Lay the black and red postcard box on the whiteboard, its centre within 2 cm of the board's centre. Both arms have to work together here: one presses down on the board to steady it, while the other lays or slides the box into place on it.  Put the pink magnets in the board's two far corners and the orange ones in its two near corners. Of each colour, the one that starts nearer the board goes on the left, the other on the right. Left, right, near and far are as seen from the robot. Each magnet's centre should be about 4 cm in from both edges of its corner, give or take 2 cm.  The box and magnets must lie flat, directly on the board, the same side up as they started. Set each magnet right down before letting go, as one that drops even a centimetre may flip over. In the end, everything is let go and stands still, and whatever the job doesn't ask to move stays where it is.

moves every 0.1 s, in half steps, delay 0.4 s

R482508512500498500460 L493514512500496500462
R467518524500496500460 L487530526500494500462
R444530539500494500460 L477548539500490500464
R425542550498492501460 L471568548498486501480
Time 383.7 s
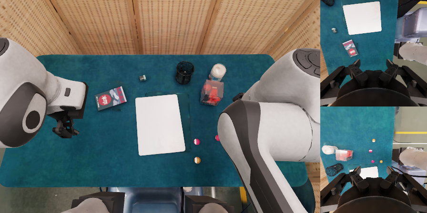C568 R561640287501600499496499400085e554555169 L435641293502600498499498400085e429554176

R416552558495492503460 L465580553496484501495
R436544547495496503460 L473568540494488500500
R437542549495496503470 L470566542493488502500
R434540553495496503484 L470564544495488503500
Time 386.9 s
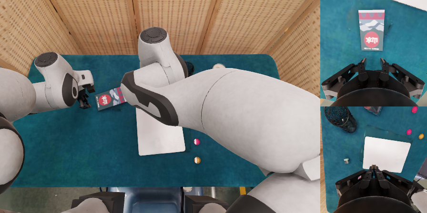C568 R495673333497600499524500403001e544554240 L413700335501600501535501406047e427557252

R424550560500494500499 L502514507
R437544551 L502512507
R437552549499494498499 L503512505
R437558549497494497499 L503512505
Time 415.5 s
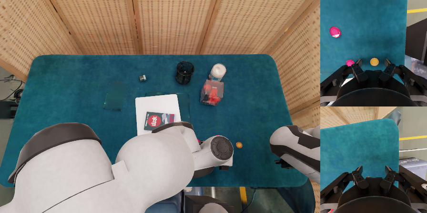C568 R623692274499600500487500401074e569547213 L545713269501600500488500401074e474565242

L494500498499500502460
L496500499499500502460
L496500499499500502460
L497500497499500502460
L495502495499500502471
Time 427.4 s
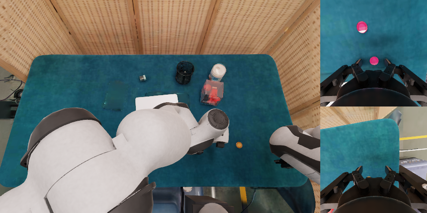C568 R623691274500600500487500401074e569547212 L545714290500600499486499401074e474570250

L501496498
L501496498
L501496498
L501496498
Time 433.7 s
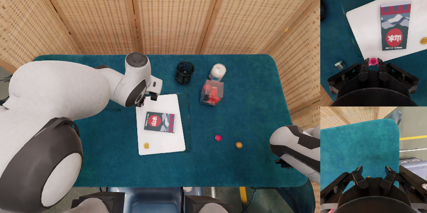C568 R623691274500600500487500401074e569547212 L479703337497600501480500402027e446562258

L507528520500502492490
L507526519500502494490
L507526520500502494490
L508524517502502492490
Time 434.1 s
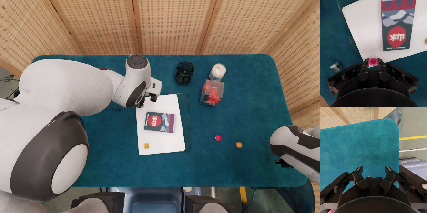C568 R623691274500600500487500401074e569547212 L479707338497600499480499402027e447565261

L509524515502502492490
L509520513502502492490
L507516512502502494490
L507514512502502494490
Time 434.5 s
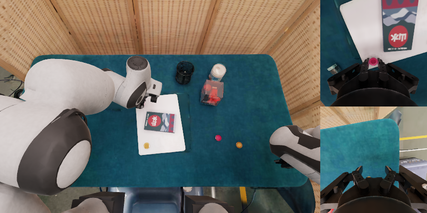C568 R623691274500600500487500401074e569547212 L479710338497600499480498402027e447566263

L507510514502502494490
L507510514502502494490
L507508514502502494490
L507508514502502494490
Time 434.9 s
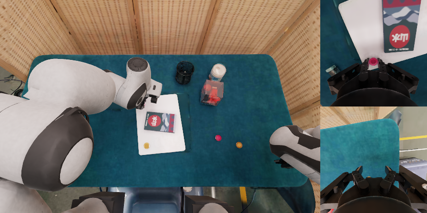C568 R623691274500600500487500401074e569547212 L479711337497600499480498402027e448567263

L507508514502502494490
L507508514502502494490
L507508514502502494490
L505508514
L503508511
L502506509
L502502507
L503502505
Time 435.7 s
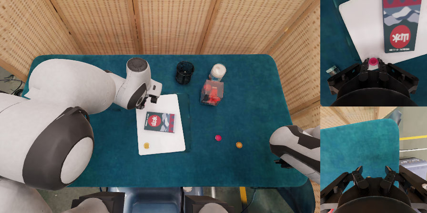C568 R623691274500600500487500401074e569547213 L480712338498600500479499402027e448567264

L503502505
L501502502
hold
hold
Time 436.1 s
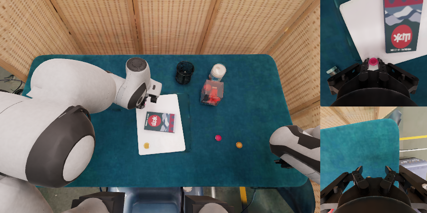C568 R623691274500600500487500401074e569547213 L480712339499600500478499402027e448568264

hold
R481508507 L499500498500500500522
R465518515 L497498495500500500522
R440532523 L497498495500500500522
R421544531 L497498495500500500513
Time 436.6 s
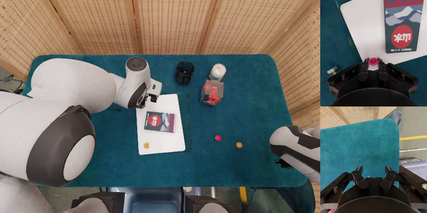C568 R623691274500600500487500401074e569547213 L480712339499600500479500402027e448568265

R415548531 L497498495
R411552530 L493480494
R412552528 L491464494
R416550527 L488448491
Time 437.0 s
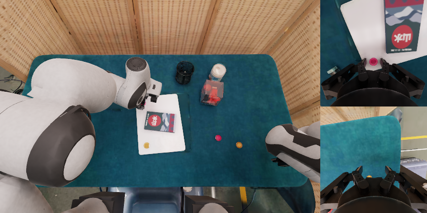C568 R619693276500600499488499401074e569547215 L480712339500600500479500402048e448568265

R430550521 L467432485500500500525
R444552516 L445422473498500499525
R458554511 L425418461498500501523
R474550503 L410428451496500501511
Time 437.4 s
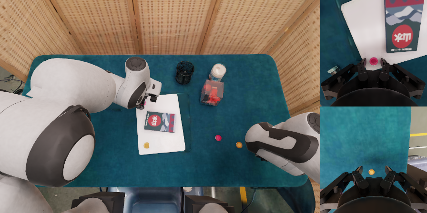C568 R607700282499600499489499401074e567549223 L480712340500600500479500402049e447567264

R488544499 L403438443
R499538498 L404448441
R506526500 L427460447
R510514501 L435464450
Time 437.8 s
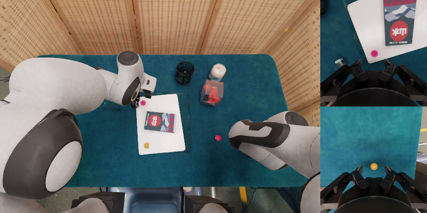C568 R598707285499600499487499401074e566551232 L473704341500600501479501402074e444563260

R512504503 L446468455
R510498503 L449470457
R509496505 L453472459
R508496502 L458472462
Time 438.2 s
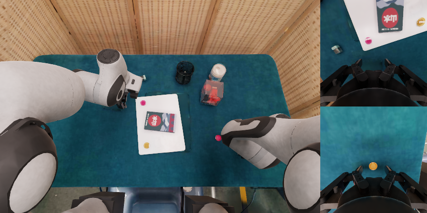C568 R595713284499600499487498401074e565553239 L460698337501600501479501402074e439558253

R508498502 L464474464
R506498500 L472476466
R506498500 L476478467
R506498500 L478478467
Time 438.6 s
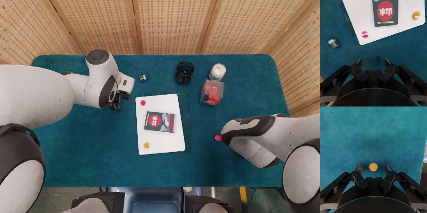C568 R596713285499600498487498401074e565554240 L453696335501600501478501402074e436556250

R506498502 L478480467
R506498502 L477480469
R506498500 L481480470
R504498499 L487482472
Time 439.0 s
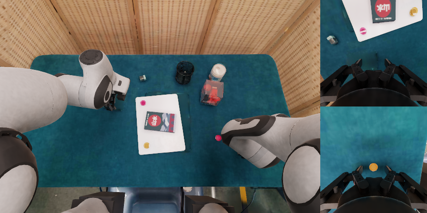C568 R596713285499600499487498401074e566554240 L449695334501600501478501402074e435555248

R504498499 L493484473
R504498499 L495484472
R504498499 L495486472
R504498499 L495486472
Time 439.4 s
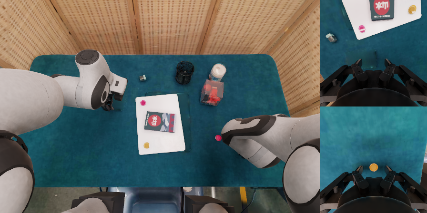C568 R596713285499600499487499401074e566554240 L447694333500600501478501402074e435554247

L497486474
L497484474
L497484474
L497484474
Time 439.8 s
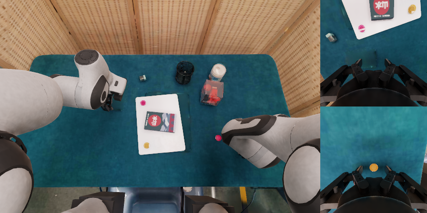C568 R596713285499600499487499401074e566554240 L447694333500600501478501402074e435554246

L497484474
L497486474
L496486476
L498488483
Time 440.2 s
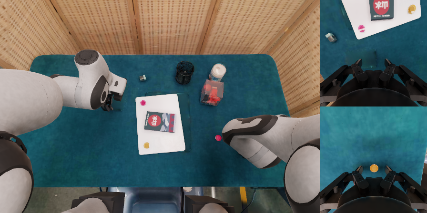C568 R597713285500600500487500401074e566554240 L447694333500600501478501402074e435554246

L499492489
L498496491
L500498494
L500500494
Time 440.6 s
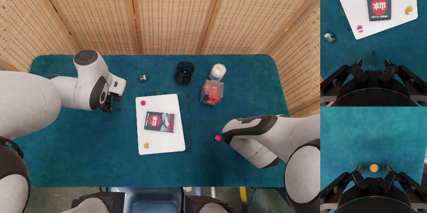C568 R597713285500600500487500401074e566554240 L446693331500600500479500402074e434553245

L500500494
L500498494
L500498494
L500498494
L500498494
L500498494
L499498496
L499498496
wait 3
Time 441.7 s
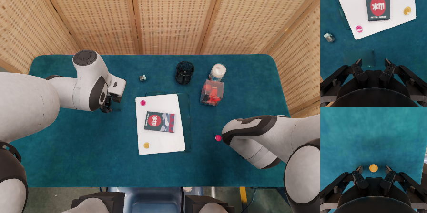C568 R597713285500600500487500401074e566554240 L446692330500600500479500402074e434553244

hold
R499498502500500500460
R499498502500500500460
R499498502500500500460
R499498502500500500460
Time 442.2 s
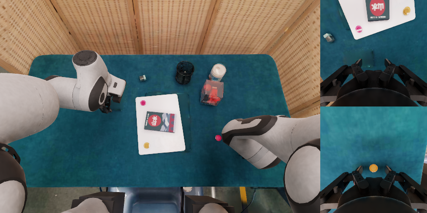C568 R597713285500600500487500401074e566554240 L446692330500600500479500402074e434552243

R499498502500500500460
R499498502500500500467
R498500499500500500473
R501500498500500500473
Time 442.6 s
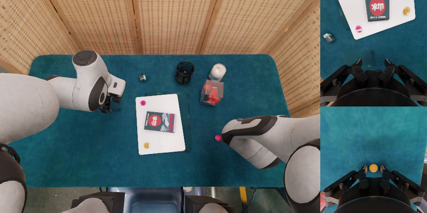C568 R597713285500600500487500401039e566554240 L446692330500600499479500402074e434552243

R501500498500500500473
hold
hold
hold
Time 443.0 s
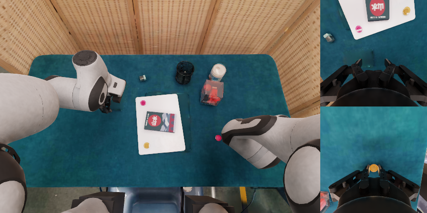C568 R597713285500600500487500401027e566554240 L446692330500600499479500402074e434552243

hold
R499474498
R496448499
R465444499500506500490
R427448501499512502490
R399458500501514504490
R389474497501514504490
R391484496499514502490
R397492497498514501490
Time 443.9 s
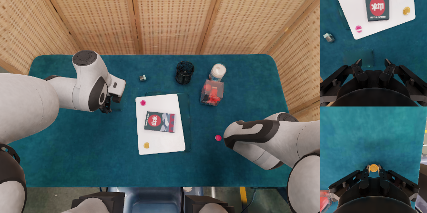C568 R597709286502600500487500401027e565552235 L446692330500600499479500402074e434552243

R424494498498512499490
R425496503498512499490
R422496504500514500490
R412496505500514500490
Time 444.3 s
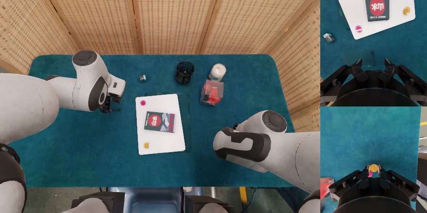C568 R581705286500600501481501402027e562549228 L446692330500600499479500402074e434552243

R425494503500512500490
R421494502500512500490
R419494501500514500490
R409494501500516500490
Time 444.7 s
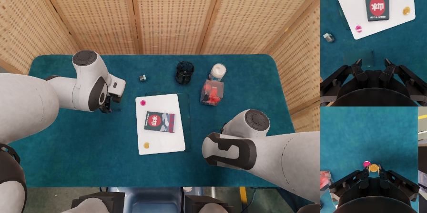C568 R569705287500600500475500403027e559549227 L446692330500600499479500402074e434552243

R426494499500512500490
R422494498500512500490
R419494499500514500490
R411494501500516500490
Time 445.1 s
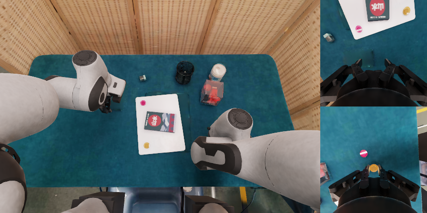C568 R557705288500600500470500405027e556549227 L446692330500600499479500402074e434552243

R425494503500514500490
R421494508500514500490
R418496513500514500490
R413496514500516500490
